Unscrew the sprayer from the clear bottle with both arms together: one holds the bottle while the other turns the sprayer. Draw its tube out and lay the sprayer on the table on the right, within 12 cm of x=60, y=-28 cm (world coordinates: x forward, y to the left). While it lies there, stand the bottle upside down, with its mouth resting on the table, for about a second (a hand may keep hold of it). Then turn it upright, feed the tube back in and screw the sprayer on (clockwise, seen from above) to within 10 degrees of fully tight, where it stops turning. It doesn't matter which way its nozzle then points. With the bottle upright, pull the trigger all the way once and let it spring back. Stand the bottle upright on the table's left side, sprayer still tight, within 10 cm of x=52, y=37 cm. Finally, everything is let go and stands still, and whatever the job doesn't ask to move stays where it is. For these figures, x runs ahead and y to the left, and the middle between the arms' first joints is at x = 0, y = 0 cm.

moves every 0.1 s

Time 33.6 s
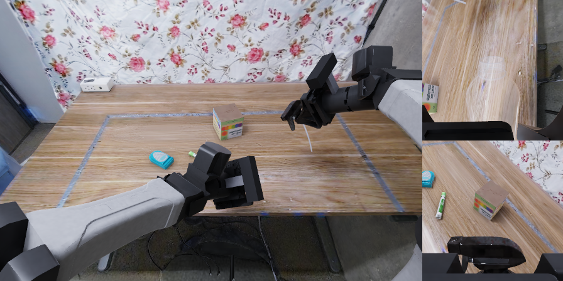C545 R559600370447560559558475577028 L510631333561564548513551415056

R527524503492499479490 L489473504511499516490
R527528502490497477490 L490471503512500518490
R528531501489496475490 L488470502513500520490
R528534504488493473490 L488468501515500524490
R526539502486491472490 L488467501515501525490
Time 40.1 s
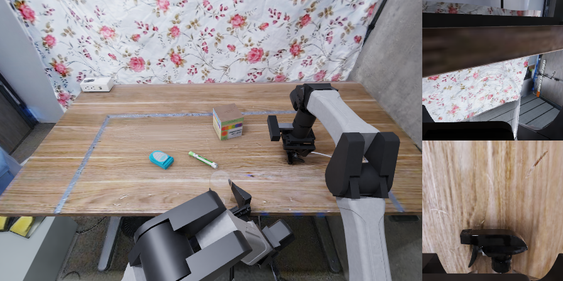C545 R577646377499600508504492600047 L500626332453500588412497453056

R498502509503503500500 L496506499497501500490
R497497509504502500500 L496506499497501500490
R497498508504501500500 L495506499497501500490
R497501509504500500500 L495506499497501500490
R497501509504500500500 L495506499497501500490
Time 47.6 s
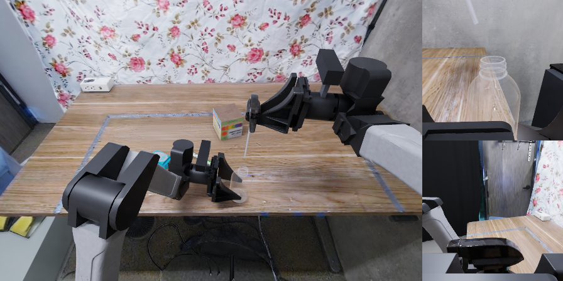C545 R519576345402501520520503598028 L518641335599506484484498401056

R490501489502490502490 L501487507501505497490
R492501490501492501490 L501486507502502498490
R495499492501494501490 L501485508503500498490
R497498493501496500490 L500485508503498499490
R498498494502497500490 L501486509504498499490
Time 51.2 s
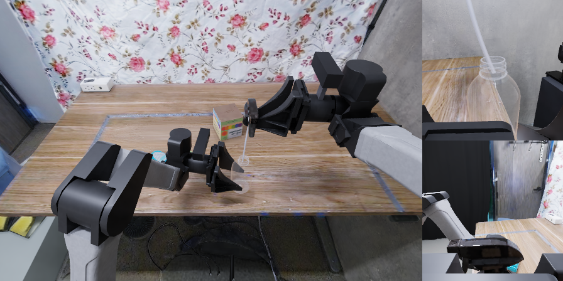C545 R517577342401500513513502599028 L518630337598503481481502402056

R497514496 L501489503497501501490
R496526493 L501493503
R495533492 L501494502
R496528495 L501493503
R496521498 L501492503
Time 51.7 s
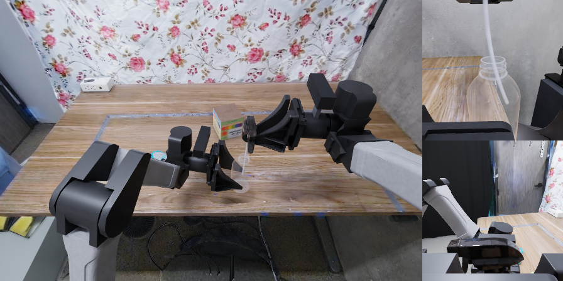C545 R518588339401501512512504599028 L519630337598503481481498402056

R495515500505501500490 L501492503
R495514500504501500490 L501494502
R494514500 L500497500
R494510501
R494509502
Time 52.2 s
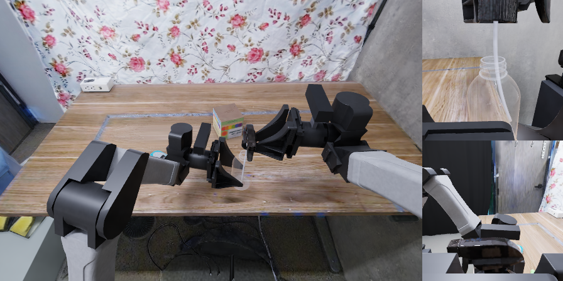C545 R518592338401500512512500599028 L519628338598503481481498402056

R494510502
R494512503
R494514503
R494514503
R494512504
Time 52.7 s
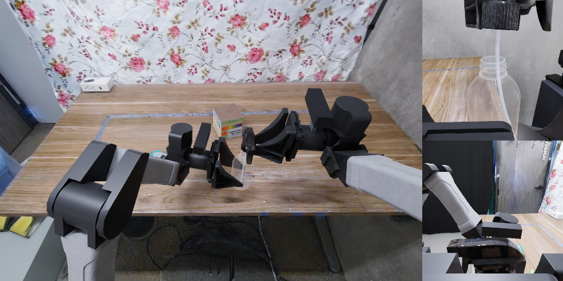C545 R517594337401500512512498599028 L519628338598503481481499402056

R494511504
R495510505
R495510505
R495510505497501500490
R495510505497501500490
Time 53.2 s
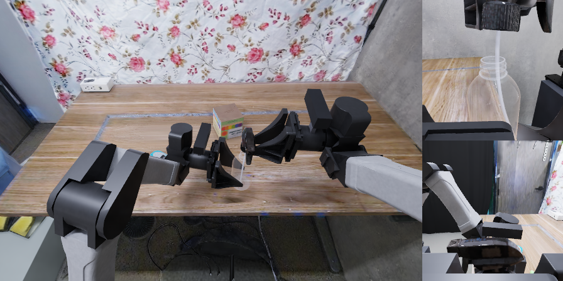C545 R517594337401500511511497599028 L519628338598503481481499402056

R496510505497501499490
R498508504497501499490
R499504502
R500502501
hold
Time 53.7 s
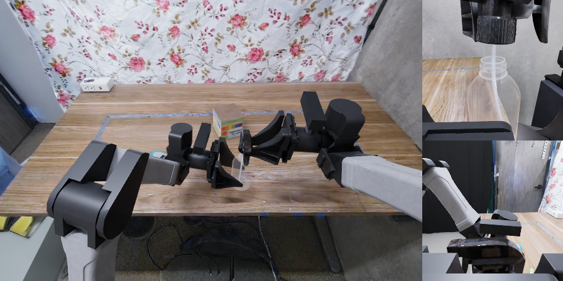C545 R516596338401501512512498599028 L519628338598503481481499402056

hold
hold
hold
R500497501
R500497501
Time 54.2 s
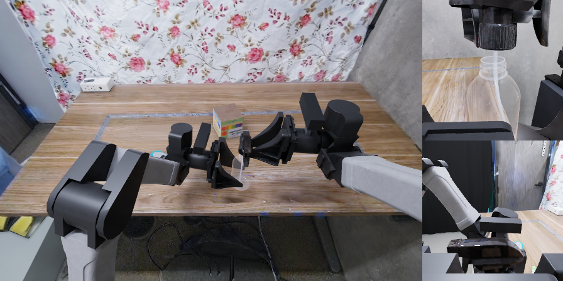C545 R516597338401501512513501599028 L519628338598503481481499402056

R499496501
R499497501
R500497501
hold
hold
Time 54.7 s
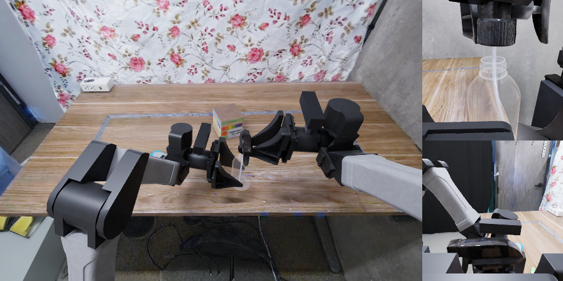C545 R516597338401501512512500599028 L519628338598503481481499402056

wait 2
R501501501
R502502501
R502503501
R502504501
R502507501
R502510500
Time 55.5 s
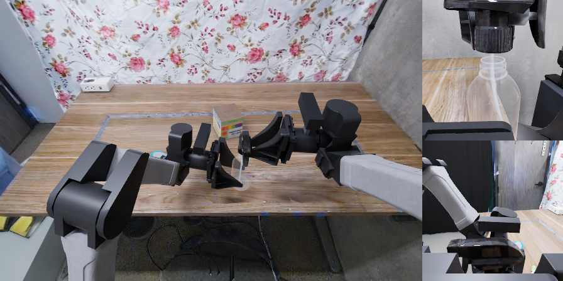C545 R516598339401501512512501599028 L519628338598503481481499402056

R502513500501500501490
R501514499500500501490
R501515498
R502518496497500500490
R502521495495500500490
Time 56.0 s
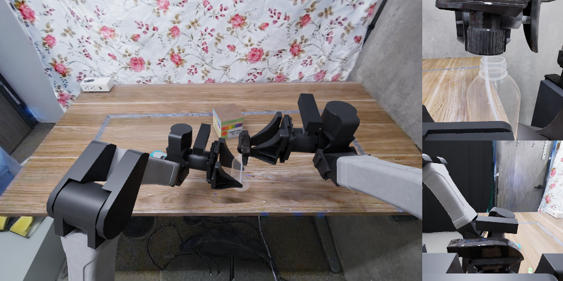C545 R516599340401500512512497599028 L519628338598503481481498402056

R502524494494500500490
R502527494492500500490
R502526494492501500490
R502525494491501500490
R502521495492501500490 L502499498
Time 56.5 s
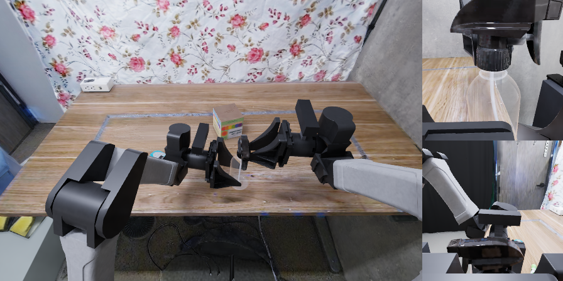C545 R516603339401500511511500599028 L518628339598503483483498402056

R502511497496502500490 L502499499
R502508497497502500490 L502499499
R502508497 L502499499
R502508497497501500490 L502499499
R502507497497501500490 L502499499
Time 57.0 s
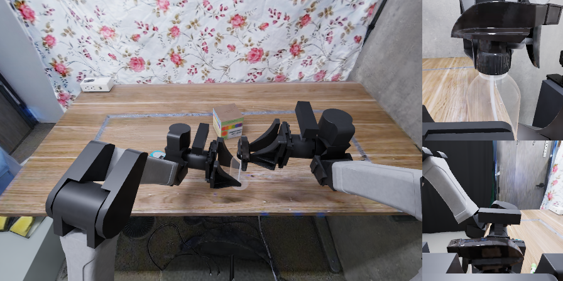C545 R516603339401500511511499599028 L518628339598503483483498402056

R501507497496501500490 L502499499
R501507497496501500490 L502499499
R501507497496500499490
R501507497496500499490
R501507497496500499490
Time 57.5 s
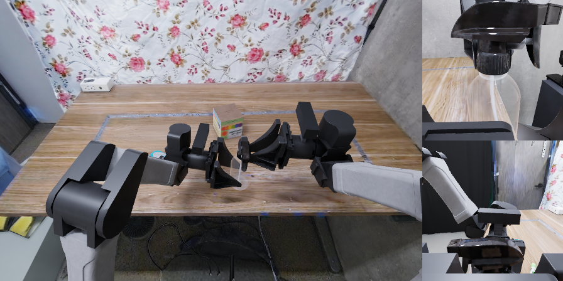C545 R516603339401500512512500599028 L518628339598503482482498402056

R501507497496500499490
R501507497496500499490
R500507498496500499490
R500507498497499500490
R500507498497499500490
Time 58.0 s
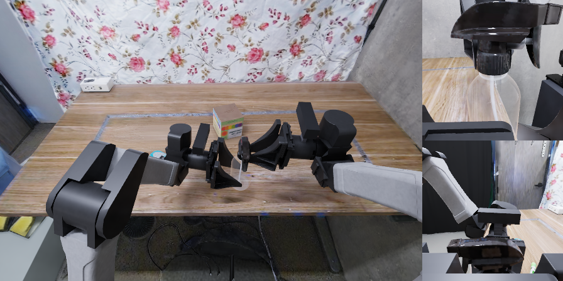C545 R516603339401500512512500599028 L518628338598503482482498402056

R500507498497499500490
R500507498496499500490
R500507498496501500490 L500499501501498500490
R500507498496503500490 L500499501501496500490
R500507498496506500490 L500499501501493500490
R500507499496508500490 L499499502500490500490
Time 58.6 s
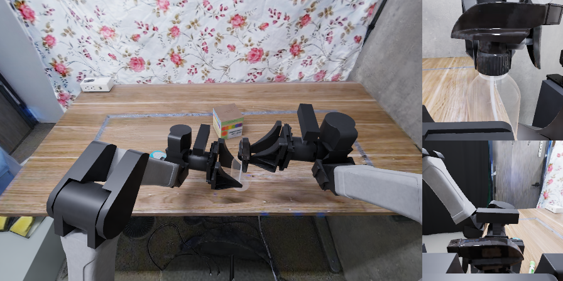C545 R516604338401500516516501599028 L518629338599504483483498401056

R500505500497511500490 L499497503501487500490
R500502502498513500490 L498494506502484499490
R499497503501515500490 L497491507503481499490
R498492504503516500490 L496488509503479499490
R498488506504518500490 L496485512504476499490
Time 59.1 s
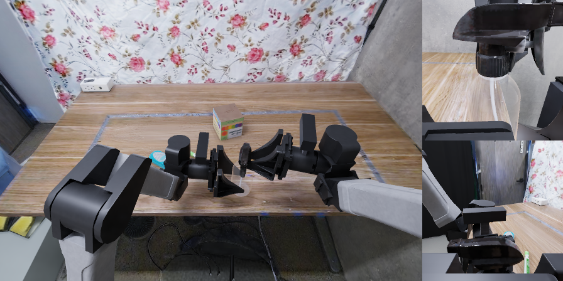C545 R517607337405502531531504595028 L519632336600505495495495400056

R499486507504520500490 L497485514504474499490
R499488507504520499490 L496487513504473499490
R499489507503521499490 L496490513503473499490
R499491507502520499490 L495492512502474500490
R499493507502519500490 L495494511501475500490
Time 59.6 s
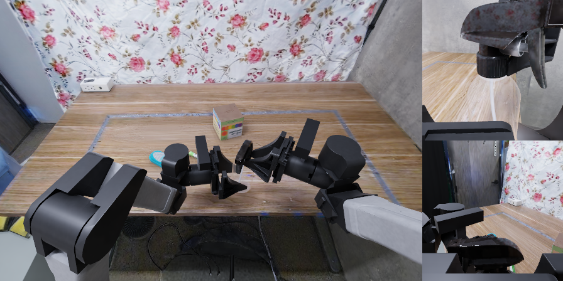C545 R516605338415502552552500585028 L519629338598505519519499402056

R500494506501518500490 L495496510501475500490
R500495505501517500490 L494497508501476500490
R500494505501517500490 L493496508501477499490
R500493504501516500490 L493495507501479499490
R500493504501514500490 L493494507502480499490
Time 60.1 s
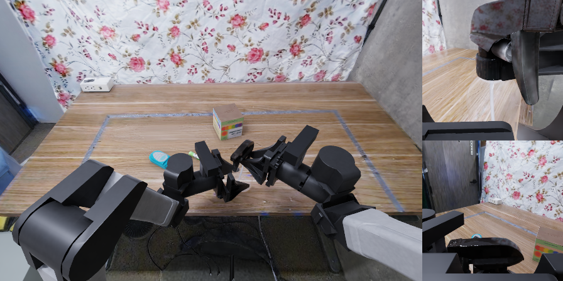C545 R516605339427502568568499573028 L519630339592506539539499408056

R500493503501513500490 L492495505502482499490
R500494503501509500490 L492496504501486499490
R500494502501505500490 L492496503501490500490
R501493502501503501490 L492495503502492500490
R501493502500503501490 L492495503502492500490
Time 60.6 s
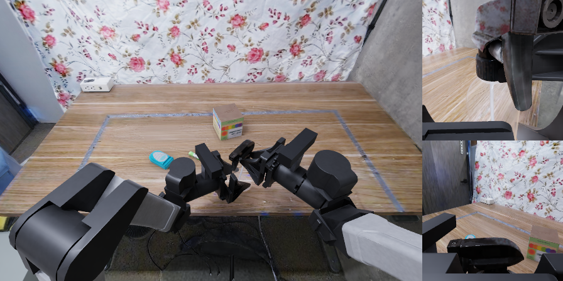C545 R516605339432503573573498568028 L519630339589506545545499411056

R501494502500503501490 L492495503502492500490
R501494503500503501490 L493496503502493500490
R502495504500504501490 L494497505502495500490
R503496505500504501490 L495498505502496500490
R504496505500504501490 L496498505501497499490
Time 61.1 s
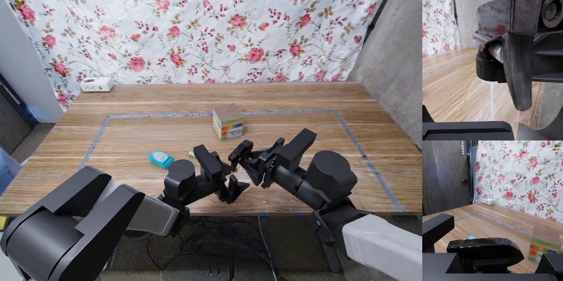C545 R515605338431502573573498569028 L518629339587506548549499413056

R504496505500503501490 L496498505501497499490
R503496504 L497498505
R502496504 L497498504
R502497504 L497499504
R502497503 L497499504
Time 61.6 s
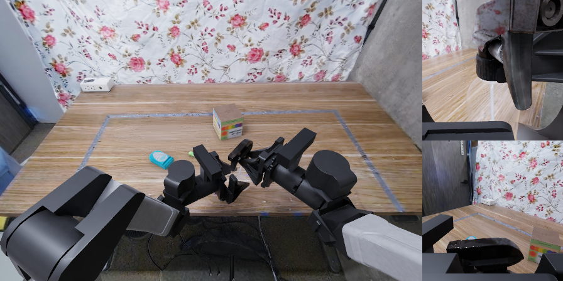C545 R515604338432502573573498568028 L518628339587505549550500413056

R503498503 L498500503
R503499503 L498501502
R502500502 L498502502
R502500502 L498502501
R502500501 L499502500
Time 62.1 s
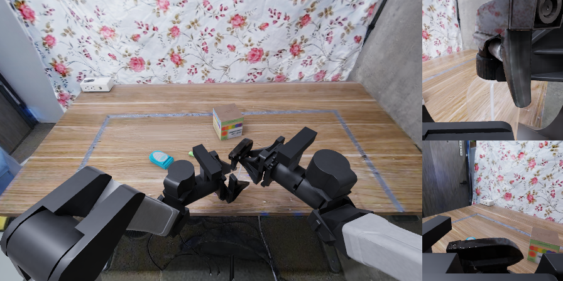C545 R515604339432502574574499568028 L518628340586505550550500413056

R502500501 L500502500
R502500501 L500502500
L500502500
hold
L500502500
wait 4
R501500501500500499517
R501500501500500499517
R501500501500500499516
R494497496502496500500 L501504496499502501490
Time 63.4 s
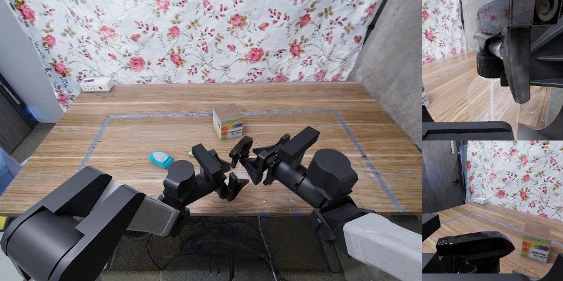C545 R518605340436503577577500564045 L518627341585503553553501415056

R491497494502495500500 L502505495498503501490
R491497494502495500500 L502505495498504501490
R492497494502495500500 L502505495498504501490
R492497495502495500500 L502505495498503501490
R496496490502495500500 L502505495498503501490
R501495486502495500500 L502505496498503501490
R505495482502493500500 L502505496498503501490
R508496478501490501500 L500505498
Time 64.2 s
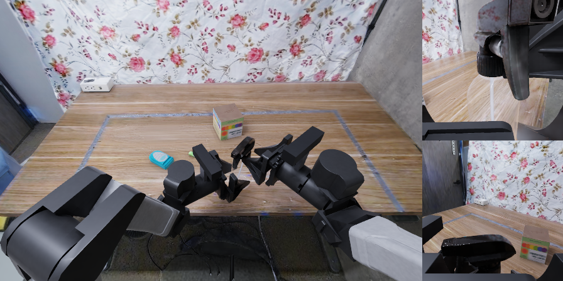C545 R520603339436502577577499564043 L519627340586503550550501413056

R504500479500486501531 L499504500
R498504480499483502531 L498505501
R489505479498482502519 L498504501
R483505478498482502500 L499504501
R481505482498485502500 L499504501
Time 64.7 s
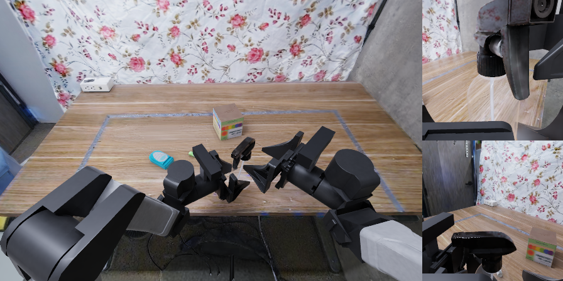C545 R521602335428501569569499572074 L519627339587503550550501413056

R482505488499489502500 L499504501
R482504494499491502500 L499504501
R482502497499493502500 L499503501
R481497499501493503500 L499502501
R484491499503494503500
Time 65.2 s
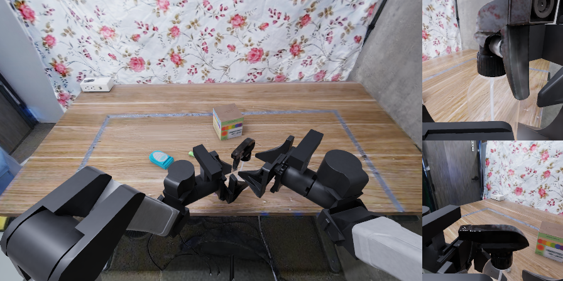C545 R518607334425506566566502575074 L518628339587505549550500413056

R486486502504495504500
R486482503505496504500
R484482505506496504500
R485483504505496504500
R489484504505497504500
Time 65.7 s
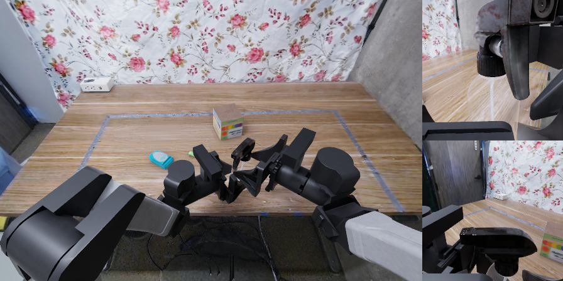C545 R515607335423506564564502577074 L518628339587505549550500413056

R492484503505498504500
R492483502505498504500
R492484502505498504500
R492484501505497504500
R494485501505498504500
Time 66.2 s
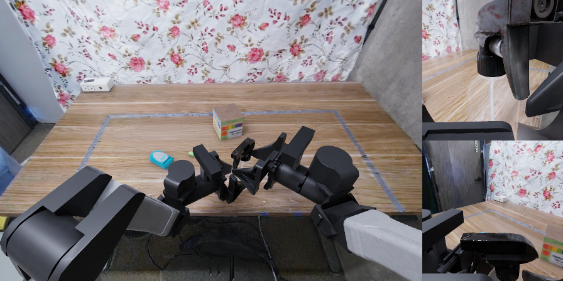C545 R514605336423504564564501577074 L518628339587505550550500413056

R496489500503498503500
R497493499502498502500
R498497499
R498500498
R499502498
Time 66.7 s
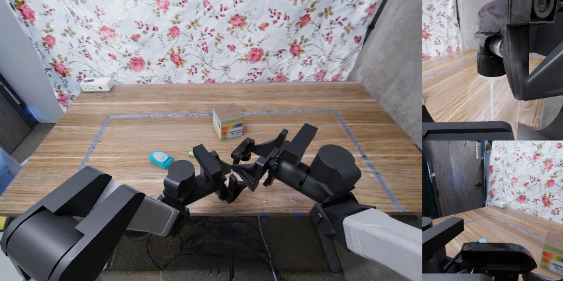C545 R513602337423500564564500577074 L518628339587505550550500413056

R499502498
R499502498
R499502499
R500502499
R500502499
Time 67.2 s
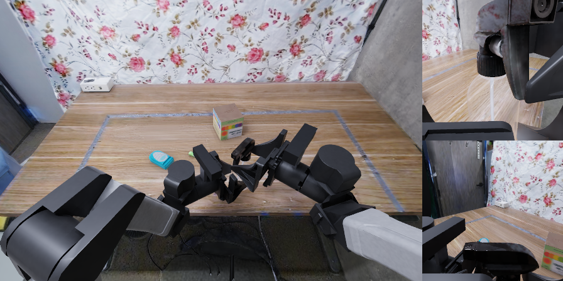C545 R513602336422500563563501578074 L518628339587505550550500413056

hold
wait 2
R501502501499500500488
R502502501499500500488
R502502502499501500488
R502502502499502500500
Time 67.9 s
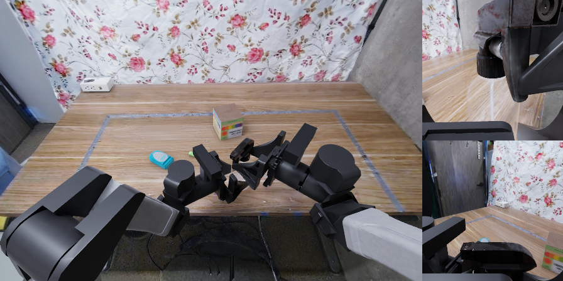C545 R513603337423500563563501577056 L518628339587505550550500413056

R504502504499504499482
R503502503499504499491
R503502503499504499460
R503502503499504499460
R503502503499504499460
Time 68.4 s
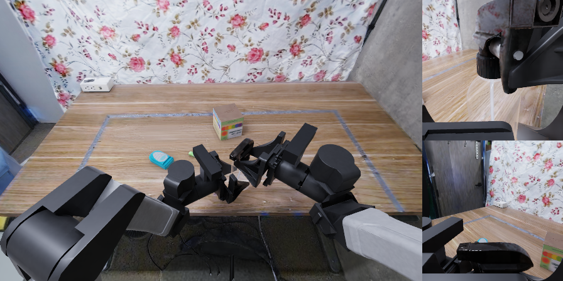C545 R513603337423500564564501577049 L518628339587505550550500413056

R503502503499504499460
R503502503499504499490
R503502503499504499490
R503502502499504500490
R503502502499504500490
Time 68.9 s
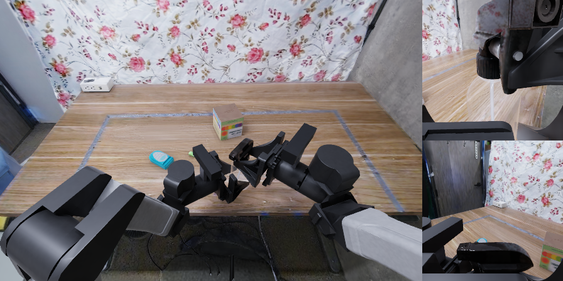C545 R513603337424500564564500576049 L518628339587505550550500413056

R504502502499503500490
R504502502499503500490
R504502502
R504502502
R504502502
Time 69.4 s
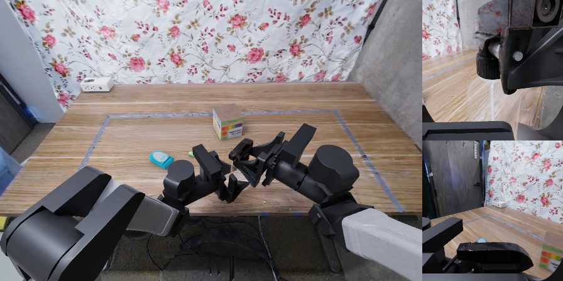C545 R513603337424500565565500576049 L518628339587505550550499413056

R504502502
R504502502
R503502501
R502502501
R502502501
R502502501
R502502501
R501502501
R501502500
R501501501
R501501501
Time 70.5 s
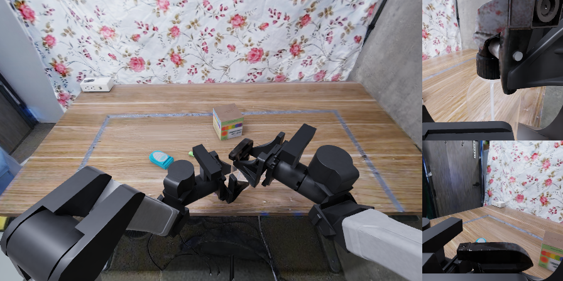C545 R513603337424500566566500576049 L518628339587505549550499413056

R501501501
hold
R501501500500501500514
R500501499500500500506
R499501497500500500515
R495499493501497500507 L502499498
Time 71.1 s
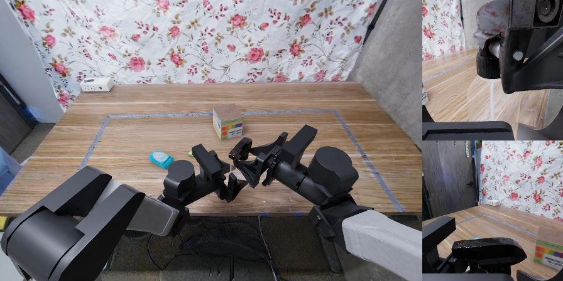C545 R515604338429501570570502571062 L518628341585505552552500415056

R492497491502495499515 L503499496
R489496489502493499509 L503499496
R492495486503492499506 L503499496
R494495483503491499500 L502499497
R506493475502491499500 L502499497
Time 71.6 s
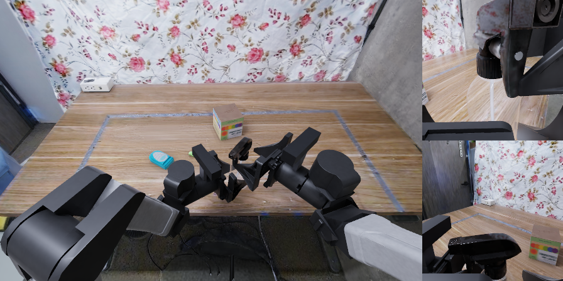C545 R517604338432502573573503568075 L518628340585505552552500415056

R515491468502490498500 L502499497
R512492472502490498500 L502499498
R513495474498492496500 L501499498
R513502474493493494500
R512505475492493494500
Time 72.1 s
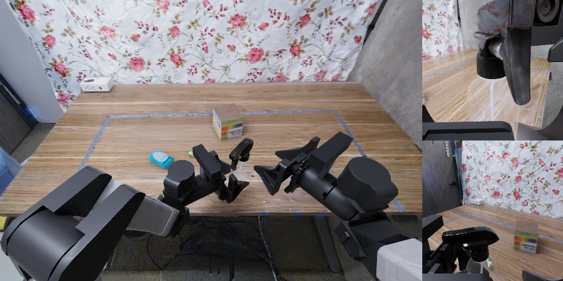C545 R530601333441504580581503559074 L518628340586505550550500414056

R512505480492495493500 L486500504500499500490
R507506484491495493500 L471500508500497500490
R510504487490497492500 L458501511500496500490
R513495490492500493500 L453500510501496500490
R515489493494501493500 L456495508502498499490
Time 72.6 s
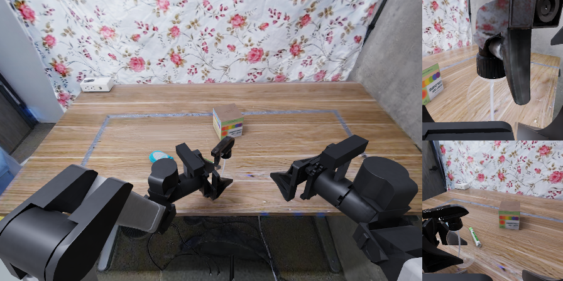C545 R540606330452520585587506548074 L505631344583508555555497417056

R515489493494502493500 L459491506504499499490
R516492494492502493500 L460489506505499499490
R516492494492502493500 L459489506505499499490
R516491494492502493500 L460489506505500500490
R515491494493502494500 L459490506505498500490
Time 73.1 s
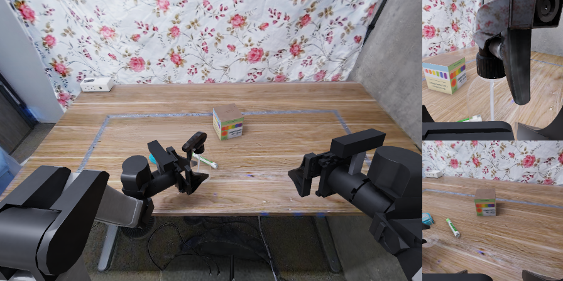C545 R552606330470534589595504531074 L487632349580507559559496420056

R515492495492502494500 L459491506504497500490
R515493496492502494500 L460492507504496501490
R506492498495498496500 L459493508504495501490
R496492499497494498500 L458493509504493501490
R489492499499490500500 L458494510504492501490
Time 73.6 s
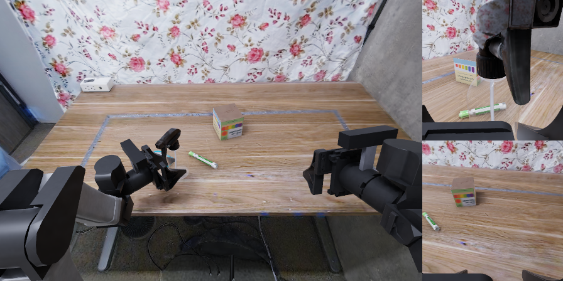C545 R561607328485545588599500517074 L469631352575506566567496426056

R486489500501489501500 L457494512503491501490
R484486502503488501500 L457495513503491501490
R484484503504488501500 L456495514503491501490
R483486503504488502500 L455496516503491502490
R484491501502489503500 L455498516502490502490
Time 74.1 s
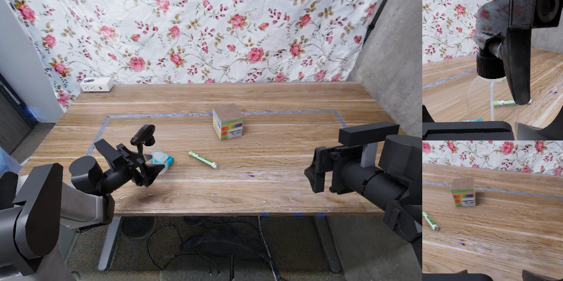C545 R561605329484544588598498519074 L452630357565504576576498435056

R485496499501490503500 L455499515502490501490
R487498499500492503500 L455503515501490501490
R490499498500495503500 L454507515500489501490
R493499499500497502500 L455506516500489501490
R496499499 L456509517501489501490
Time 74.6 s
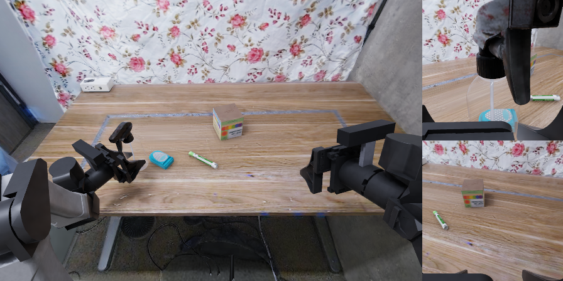C545 R558604329477543587597500526074 L435632362554504584584498446056

R498500499 L457514518501489501490
R499500500 L466513515501491501490
L470512514501491501490
L473508515503491502490
L472507516504491503490
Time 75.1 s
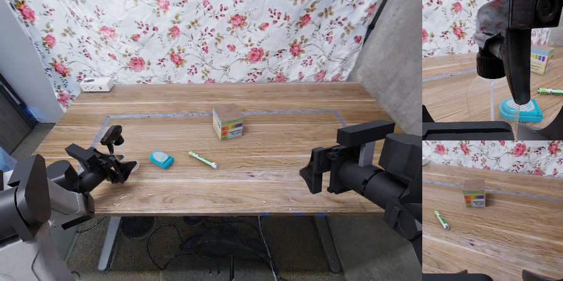C545 R558604329476543587596500527074 L425639365548506588588496452056

L472507514503491502490
L477503512503492502490
L482502510503493502490
L486503509503494502490
L488505507503495502490
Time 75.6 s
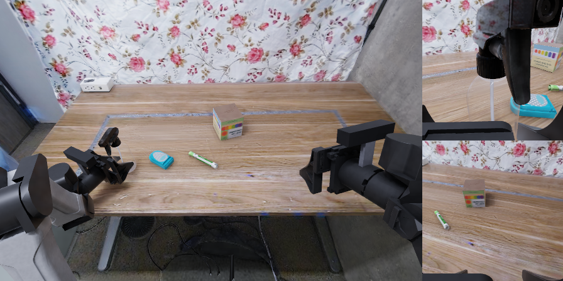C545 R558604329476543587596500527074 L422643367545506589589497455056

L489506507503495502490
L489505507503495502490
L489507507502495502490
L489507506501495501490
L490507505500495500490
